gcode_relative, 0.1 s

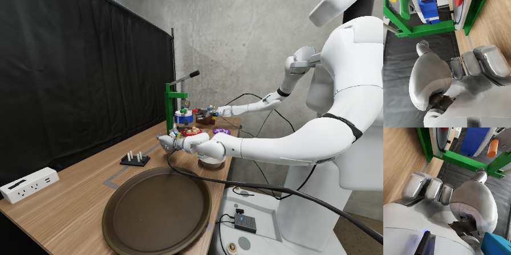R 636 -174 167, 50 86 9, -80 41 44, 95, tips -35 -103 244, -34 -219 244, -3 -140 142, 17 -141 135, 35 -148 125. L 637 175 144, 32 -95 4, 73 21 -65, 86, tips -71 118 224, -74 222 224, -30 149 127, -9 151 124, 10 157 116. Camera 279 780 407, 33 -88 -34, -94 -35 -1

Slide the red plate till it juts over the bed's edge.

T1 G91 G1 X-7.5 Y4.9 Z-2.9 A-1.2 B1.5 C0.3 S95.0
T2 G91 G1 X-4.3 Y0.8 Z-3.7 A-0.1 B3.7 C-1.4 S78.9
T2 M100 (thumb) 0.5 1.3 0.2
T2 M100 (index) 0.7 -1.6 0.4
